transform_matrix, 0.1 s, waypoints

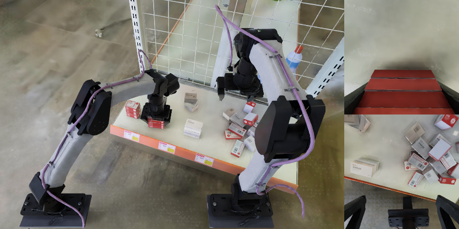R 301 -296 224, 9 1 -100, -5 -100 -2, 89. L 338 -16 19, -3 3 -100, -13 -99 -3, 68. Camera -196 -80 789, 60 0 -80, 0 -100 0
right matrix: 0.995 -0.051 0.091 0.301 -0.052 -0.999 0.010 -0.296 0.090 -0.015 -0.996 0.224; gripper: 0.089
left matrix: 0.992 -0.125 -0.032 0.338 -0.124 -0.992 0.030 -0.016 -0.035 -0.026 -0.999 0.019; gripper: 0.068

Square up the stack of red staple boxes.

right matrix: 0.995 -0.037 0.089 0.301 -0.038 -0.999 0.007 -0.296 0.089 -0.010 -0.996 0.224; gripper: 0.090
left matrix: 0.931 -0.364 -0.012 0.343 -0.364 -0.931 0.006 -0.021 -0.013 -0.002 -1.000 0.018; gripper: 0.066
